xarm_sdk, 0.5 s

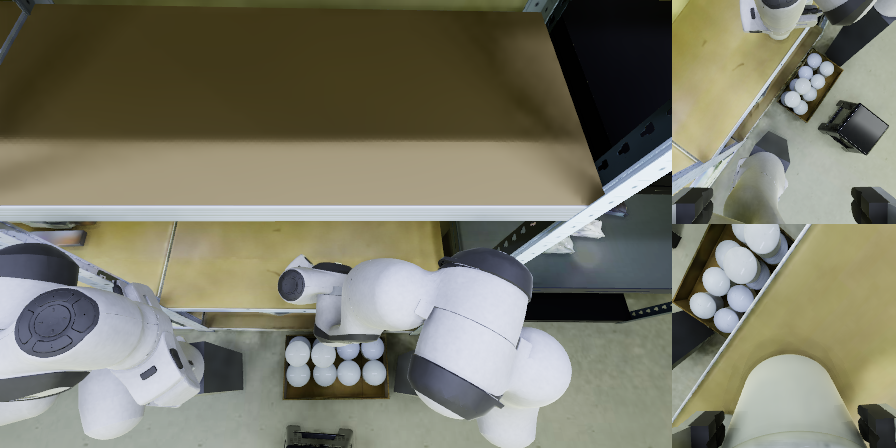R 234 -29 69, 23 -26 -94, 75 66 0, 77. L 33 224 442, 2 -2 -100, -81 -59 0, 78. Camera -23 -48 1092, 41 0 -91, 2 -100 1
right.set_servo_cartesian([233.7, -29.1, 69.5, 179.8, 20.4, 131.5])
right.set_gripper_position(834)
left.set_servo_cartesian([33.1, 223.9, 441.5, -179.9, -1.6, -53.7])
left.set_gripper_position(850)

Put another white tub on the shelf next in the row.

right.set_servo_cartesian([189.2, -8.8, 64.9, 180.2, 20.2, 131.5])
right.set_gripper_position(850)
left.set_servo_cartesian([33.0, 223.9, 441.7, -179.9, -1.6, -53.7])
